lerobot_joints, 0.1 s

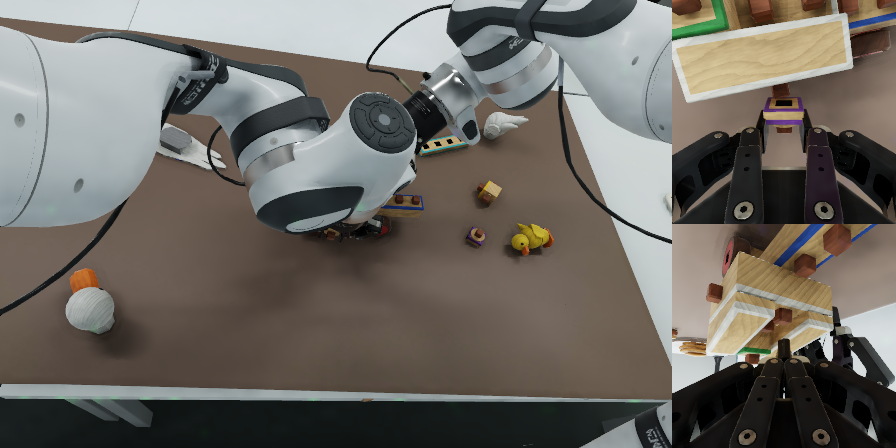R joints 7 15 3 -111 48 95 46, 466 -127 146, -45 67 -59, -82 -57 -1, 0. L joints -48 14 -13 -114 19 134 -59, 382 -92 87, 21 -1 -98, -17 -98 -3, 31. Camera 8 11 714, 52 -15 -84, -2 -99 16
{"right_j1.pos": 6.5, "right_j2.pos": 15.2, "right_j3.pos": 3.0, "right_j4.pos": -110.9, "right_j5.pos": 47.7, "right_j6.pos": 95.4, "right_j7.pos": 46.5, "right_grip.pos": 0, "left_j1.pos": -47.6, "left_j2.pos": 14.3, "left_j3.pos": -12.9, "left_j4.pos": -114.4, "left_j5.pos": 18.9, "left_j6.pos": 134.3, "left_j7.pos": -58.7, "left_grip.pos": 35}

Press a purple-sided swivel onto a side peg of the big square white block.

{"right_j1.pos": 6.4, "right_j2.pos": 15.8, "right_j3.pos": 3.2, "right_j4.pos": -110.4, "right_j5.pos": 47.9, "right_j6.pos": 95.5, "right_j7.pos": 47.1, "right_grip.pos": 0, "left_j1.pos": -47.6, "left_j2.pos": 13.6, "left_j3.pos": -12.8, "left_j4.pos": -115.0, "left_j5.pos": 19.0, "left_j6.pos": 134.3, "left_j7.pos": -58.8, "left_grip.pos": 0}
